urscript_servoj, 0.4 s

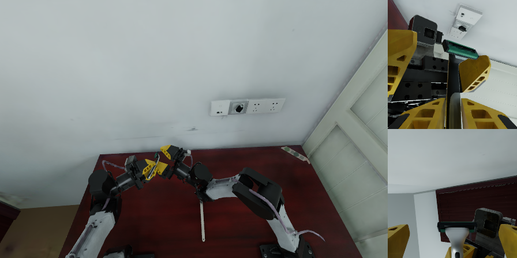R joints 54 125 69 78 -6 111, 330 168 259, 47 80 38, -11 48 -87, 85. L joints 6 60 26 37 67 -111, 281 188 267, 50 -87 2, 27 17 95, 13. Camera -75 36 846, 68 -2 -73, -6 -100 -3
servoj([0.9374, 2.1848, 1.2090, 1.3597, -0.1005, 1.9448]) # right
rq_move(24) # right
servoj([0.1054, 1.0527, 0.4540, 0.6458, 1.1648, -1.9363]) # left
rq_move(220) # left

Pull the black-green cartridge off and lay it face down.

servoj([0.9397, 2.2049, 1.2660, 1.3119, -0.0933, 1.9442]) # right
rq_move(27) # right
rq_move(255) # left
